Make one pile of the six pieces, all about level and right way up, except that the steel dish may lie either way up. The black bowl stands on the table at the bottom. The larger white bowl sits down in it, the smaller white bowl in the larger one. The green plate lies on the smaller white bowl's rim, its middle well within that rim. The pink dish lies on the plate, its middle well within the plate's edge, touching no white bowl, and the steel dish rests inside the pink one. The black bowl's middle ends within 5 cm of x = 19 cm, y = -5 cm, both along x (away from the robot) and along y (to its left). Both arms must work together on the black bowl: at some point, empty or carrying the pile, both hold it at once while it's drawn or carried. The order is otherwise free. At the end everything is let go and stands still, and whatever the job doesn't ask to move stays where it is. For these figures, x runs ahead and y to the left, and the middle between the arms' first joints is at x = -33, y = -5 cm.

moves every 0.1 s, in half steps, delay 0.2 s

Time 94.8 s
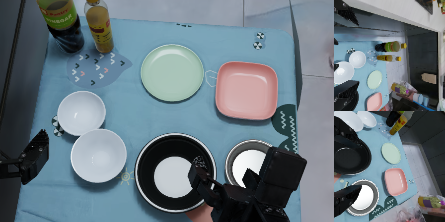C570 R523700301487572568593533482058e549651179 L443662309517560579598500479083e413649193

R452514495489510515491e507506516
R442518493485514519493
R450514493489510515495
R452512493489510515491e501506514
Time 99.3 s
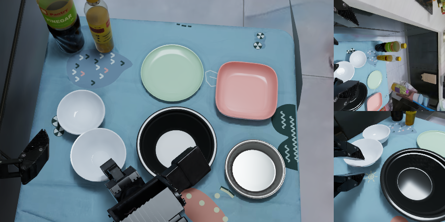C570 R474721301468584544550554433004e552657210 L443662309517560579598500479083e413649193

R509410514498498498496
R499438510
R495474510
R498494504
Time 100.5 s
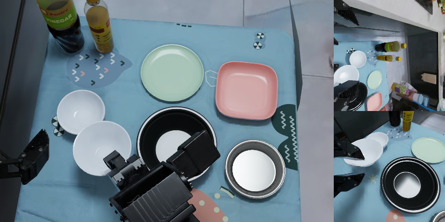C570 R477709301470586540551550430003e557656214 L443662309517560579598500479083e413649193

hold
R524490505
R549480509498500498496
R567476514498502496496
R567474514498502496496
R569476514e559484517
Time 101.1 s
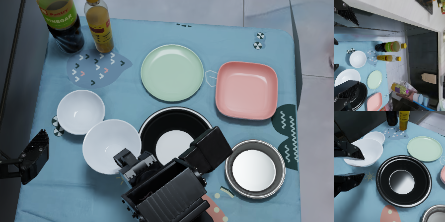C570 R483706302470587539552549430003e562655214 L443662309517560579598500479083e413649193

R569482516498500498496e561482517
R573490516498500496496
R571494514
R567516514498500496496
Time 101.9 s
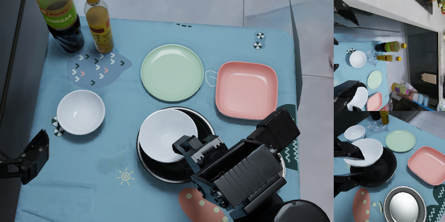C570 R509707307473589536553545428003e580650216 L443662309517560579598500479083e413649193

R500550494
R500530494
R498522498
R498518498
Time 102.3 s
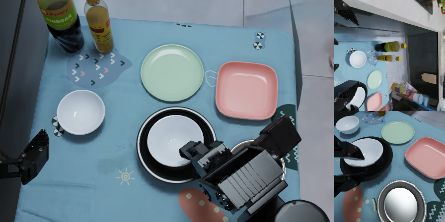C570 R511716307474589536553545428003e580650215 L443662309517560579598500479083e413649193

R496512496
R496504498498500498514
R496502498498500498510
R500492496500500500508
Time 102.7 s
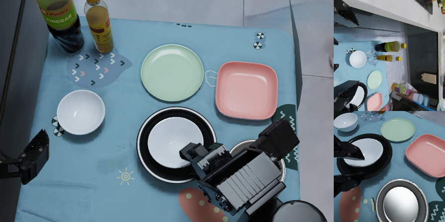C570 R511718307474590536553544428004e580650215 L443662309517560579598500479083e413649193

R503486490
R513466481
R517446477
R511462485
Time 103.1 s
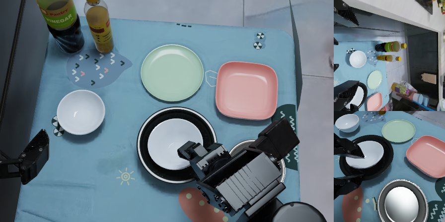C570 R511716306474590536553544428012e580650215 L443662309517560579598500479083e413649193

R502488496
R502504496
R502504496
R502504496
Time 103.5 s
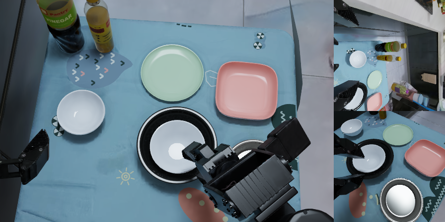C570 R513710304474589536553545428012e583648213 L443662309517560579598500479083e413649193

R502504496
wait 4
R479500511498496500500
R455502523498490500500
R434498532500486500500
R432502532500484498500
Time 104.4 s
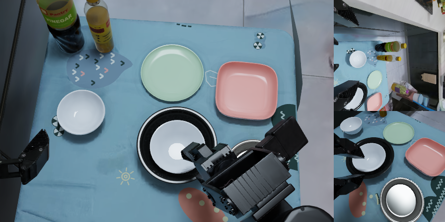C570 R511710305474590534555543428013e581649215 L443662309517560579598500479083e413649193

R436500532500484498500
R438502533500486498500
R434502534498486498500
R436500530498486500500
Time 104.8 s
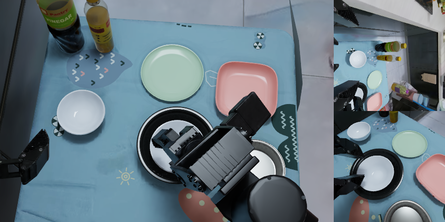C570 R498711311471591531562542434013e573650226 L443662309517560579598500479083e413649193

R438500531500486498500
R438502531500484498500
R440500529500486500500
R465500520500492498500
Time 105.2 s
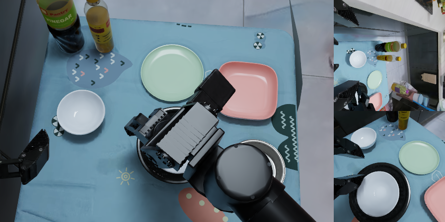C570 R485711317469591527569541440013e564649236 L443662309517560579598500479083e413649193

R471502514500492498505e490480541
R467502514500492500505e492476544
R473500520502492498500
R477500513500494498500
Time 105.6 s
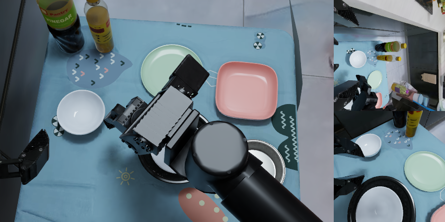C570 R477712321468592524573540444015e559647244 L443662309517560579598500479083e413649193

R476498509
R480498507500496500500
R482498505e499484524
R482498507500496500500e502480528
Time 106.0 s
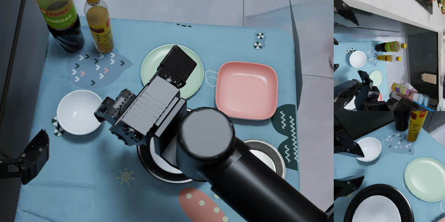C570 R473712323468592523575539447017e556644250 L443662309517560579598500479083e413649193

R488500509502494498500
R488500509
R488498503
R492498500
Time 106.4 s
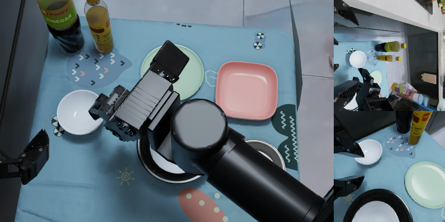C570 R471712325468592522576539448017e555641254 L443662309517560579598500479083e413649193

R496500498
R496498498
R496498498
R496498498
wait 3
R490518505
R482536509
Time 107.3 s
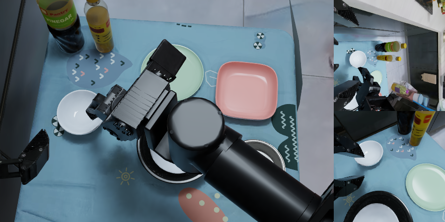C570 R470712325467592522576539449017e554641254 L443662309517560579598500479083e413649193

R483548511
R487550513
R492540508500500498495
R496528506500500498495e485484517
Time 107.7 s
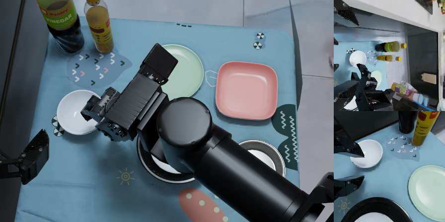C570 R466719326466592522576540449017e549640256 L443662309517560579598500479083e413649193

R500514504500500498483e495488514
R504504506502500498485
R500500502500500500491
hold
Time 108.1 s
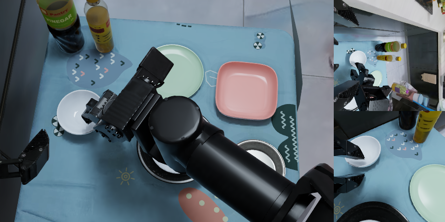C570 R465723327467592522576540449006e546638258 L443662309517560579598500479083e413649193

hold
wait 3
R506478500
R510456497500500498496
R514434497
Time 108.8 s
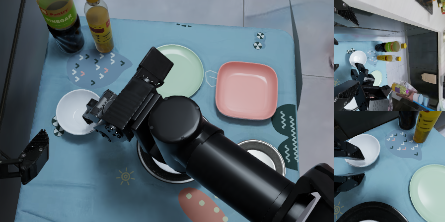C570 R465723327467592522577539449004e547638258 L443662309517560579598500479083e413649193

R514424495498500498496e543488512
R508452498e529488512
R502482504
R502502496
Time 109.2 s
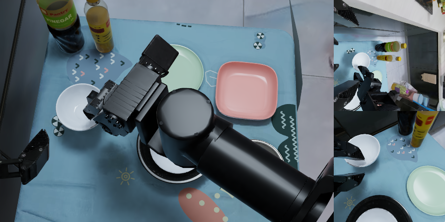C570 R467711326468593520577538448004e553637259 L443662309517560579598500479083e413649193

R504504500
R504504500
R504502500
hold
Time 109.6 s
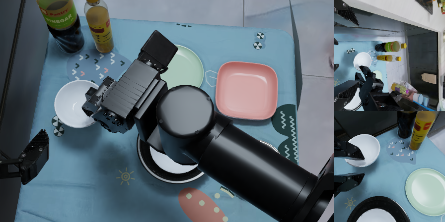C570 R467710327469593521577538449004e553636259 L443662309517560579598500479083e413649193

hold
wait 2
R524498491 L513514509496494494496
R547496481 L525530517489488489500
R565496476 L537538522487484485489
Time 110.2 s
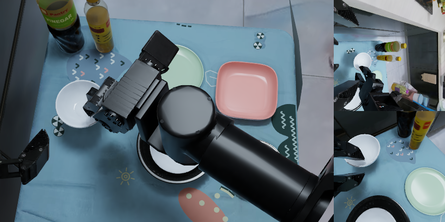C570 R468709326469593521577538449004e555637259 L443663309516560578598500480082e414650194

R563490474500500498496 L541536526487484485490e569524546
R559488475 L541536524487484485493e556516543
R559488477 L539536526485484485490
R563490476498502500496 L541538526485484483493
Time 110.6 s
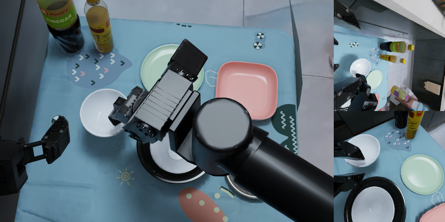C570 R481709321470593520578536449004e567638254 L449671313512566574599490493073e427655201

R561492477 L539536526487486485495
R559490477500500498496 L537540524487486485490
R563490474 L541540524487484485492
R561490477 L539538522487484485494e497502524
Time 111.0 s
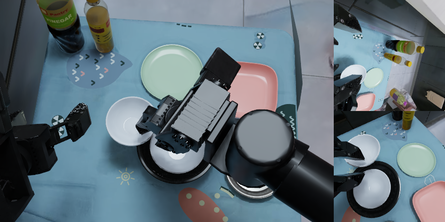C570 R494707316471594520578535448004e579637249 L455678318511572569598479506064e434656207

R561496477 L541540522485484485490e498502528
R563502476500500498496 L539544524483484485492
R557506479 L539538522487486485494
R529526488 L541538526487484485491e502500530
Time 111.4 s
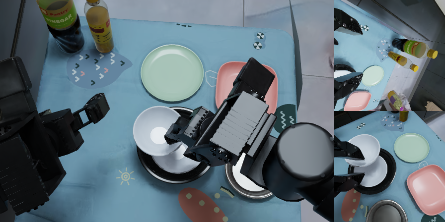C570 R507707311472594519579534448004e589635243 L463687323510577562593470521054e434657212

R512548495 L544546528483480483492e498500538
R506546496 L535536522487486487494
R502530496e487514491 L535536522487486487490
R498518500e488514493 L541544526485482485492e504496540
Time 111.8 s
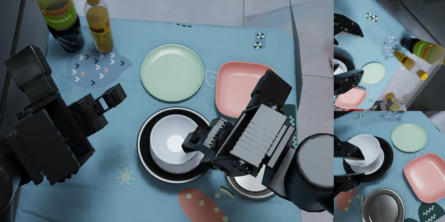C570 R514713309473594519579533448004e593634239 L470695328512582556586463536045e436657218

R498512500 L537534520487486487494e494496534
R498506504 L535536520487486489491
R496504504 L540544528485482485492
R496502502 L537534522487486487494e500494540
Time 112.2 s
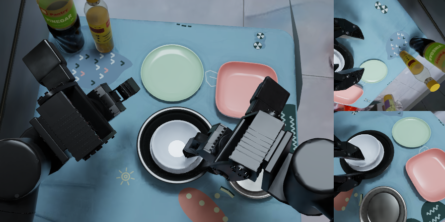C570 R514717308473595519579533448004e592636238 L477703332514586549577459550036e437656225

R498500502500500500514 L533534524487484487490e498492544
R498500500500500500509 L538544528483482485492
R498500500500500500506 L533534520487486489494
R500494500 L533528522489486489491
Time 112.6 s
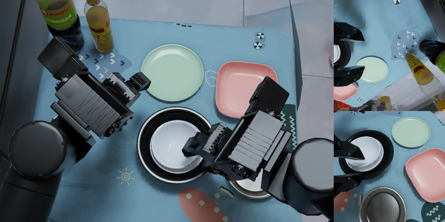C570 R514717308473594519579533448008e591636238 L484711337518589542565458563026e439655233

R500488500 L533534522487486487492e501486546
R502486500 L531532520489488489494
R506492500 L519520515494490494500
R508486500 L510508505496496498500
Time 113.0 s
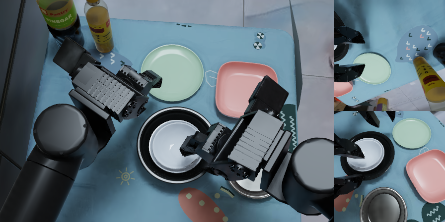C570 R513716308473594519579533448011e592636238 L491718341522591536553458573016e441652241

R510480497 L504500502e479494515
R510478497 Le471496516
R508482498
R506486498 L504498502
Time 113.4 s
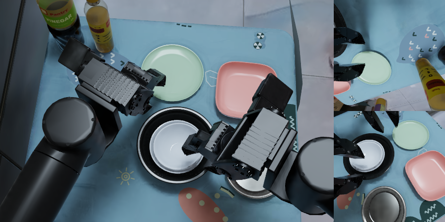C570 R514712308473594519579533448011e593635238 L493720343523591534550459576015e440651245

R506488498 L502498502
R508488498 Le469494516
R508488498 Le463492518
R508492498
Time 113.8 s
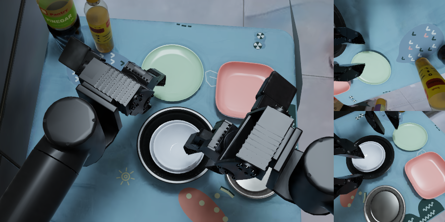C570 R515709307473594519579533448011e594634237 L493720343523591534550459576015e438650246

R506496498
R504500500
hold
hold
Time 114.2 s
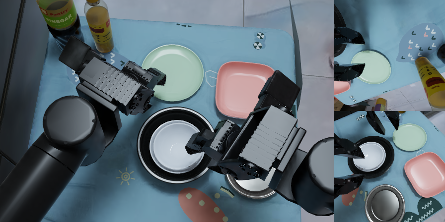C570 R516708307473594519579533448011e595633237 L493720343523591534551459576015e435649248

hold
hold
hold
hold
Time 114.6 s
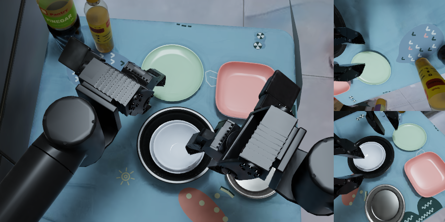C570 R516708307473594519579533448011e595633237 L493720343522591534551459576015e434649248

L500504502
L502510504
L502514504
L504514502e487492517
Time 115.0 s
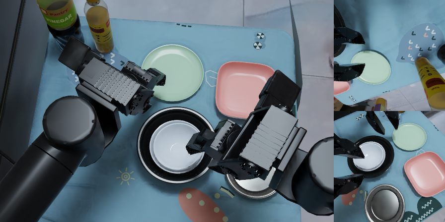C570 R516708307473594519579533448011e595633237 L493721343523591534551459576015e434649249

L502514502e483490519
L496516504
L500516504
L502514502
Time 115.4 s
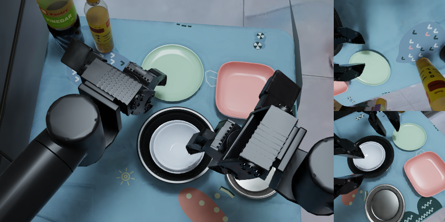C570 R516708307473594519579533448011e595633237 L494723344523591534550459576015e433648251

L504514502e493492514
L504516502e491490517
L498512502
L500512500
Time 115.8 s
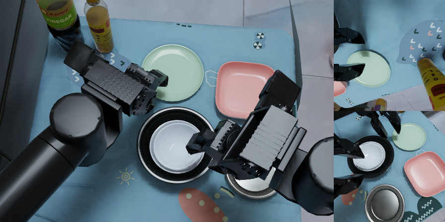C570 R516708307473594519579533448011e595633237 L494726345523591534550459576015e433646253

L500514502
L502512500
L502512500e495492512
L504514500e493490514
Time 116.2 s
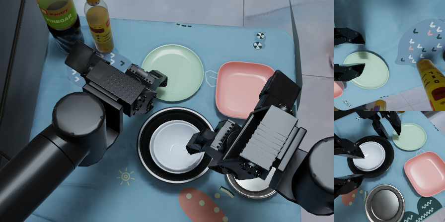C570 R516708307473594519579533448011e595633237 L494728346522591534550459576015e433645255

L496512502
L500500500500500500500
L500500500
hold
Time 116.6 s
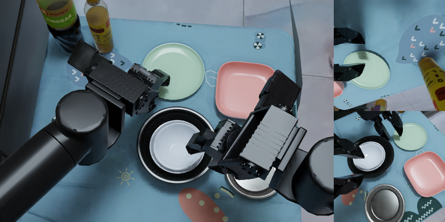C570 R516708307473594519579533448011e595633237 L495729347523591535550458576015e433644257

hold
L502504500500500500493
L500506498500500500493
L500508498500500500487
L500508498500500500492
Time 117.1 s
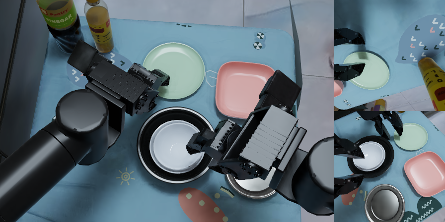C570 R516708307473594519579533448011e595633237 L495729347523591535550458576011e433644257

L500508496
L498506496e494494506
L497482490508502496500e465506488
L497458486518502491496
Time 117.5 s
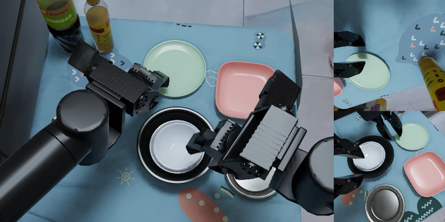C570 R516708307473594519579533448011e595633237 L496729347524590536550457576005e432644257

L499436482523500485497
L501422480527500480500
L499452488517500487500
L498490492
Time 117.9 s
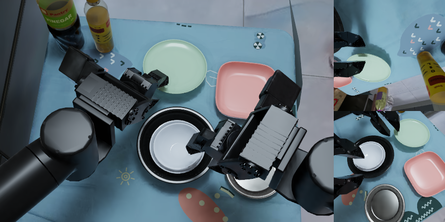C570 R516708307473594519579533448011e595633237 L496718345531583547546444568003e423646251

hold
hold
hold
hold
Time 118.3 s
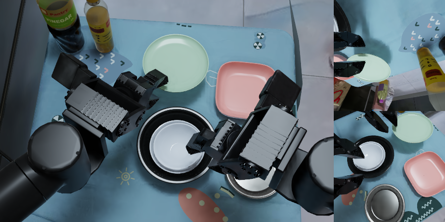C570 R516708307473594519579533448011e596633237 L496715344534579551544439566003e419648246

hold
R521504511500504500500 L505498474500490500498
R541506524500508500500 L511494445500482500498
R554508533500512500500 L524496423498482500498
R552508533500512500500 L526498418498480500498
R554510533498512498500 L524496421500480498498
R535506522498508498500 L521500445500488498498
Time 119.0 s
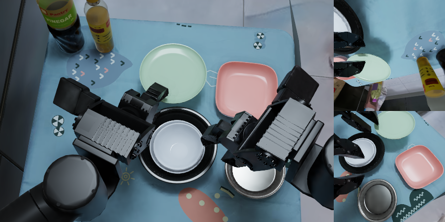C570 R524709312474595520575533443011e597632237 L497713335526579555536439571002e421651238

R533504524500508500500 L517500447498488500498
R541506526500510500500 L515492439500482500498
R556508533500512498500 L526494420500480498498
R533506522500508500500 L519500443498488498498
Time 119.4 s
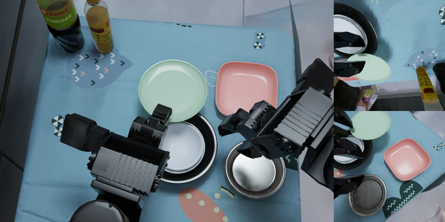C570 R533711317476595521571531437011e599630237 L499712324519579559526438574002e426655230

R533506522500508500505 L519498445498488498498e523504481
R541508526498510500505 L513492439500480500498e533504476
R556508535500512500500e496502504 L528494420498480500498
R537504524500508500500e496504500 L521500445498488500498
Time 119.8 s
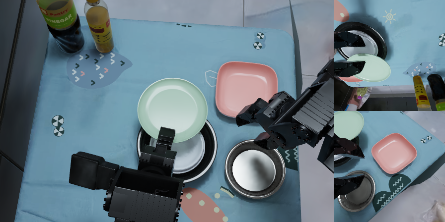C570 R541712322478595522567531432013e599629238 L501710312511578561516438577002e432656222

R535508522500508500500 L516512457498492500498
R544510528498510500500 L508520460500488500498
R552508533498512500500 L513522453498490500498e525498487
R525504521500506500500 L510522471e510500503
